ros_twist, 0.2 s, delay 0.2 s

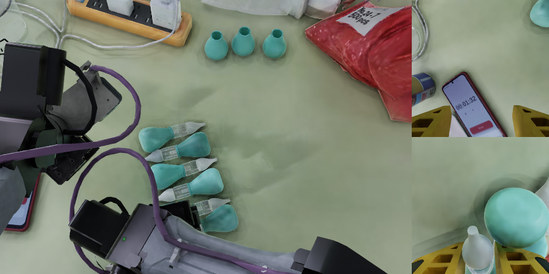R 240 23 25, 40 -27 -88, 91 21 35, 20. L 352 194 138, 44 5 -90, -64 -68 -35, 48. Camera 58 10 801, 39 -2 -92, -4 -100 0

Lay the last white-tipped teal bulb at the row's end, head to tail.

right_twist: {linear: {x: 0.001, y: -0.002, z: 0.000}, angular: {x: -0.01, y: -0.01, z: 0.00}}
right_gripper: {position: 0.035}
left_twist: {linear: {x: 0.000, y: 0.000, z: 0.000}, angular: {x: 0.00, y: 0.00, z: 0.00}}
left_gripper: {position: 0.048}
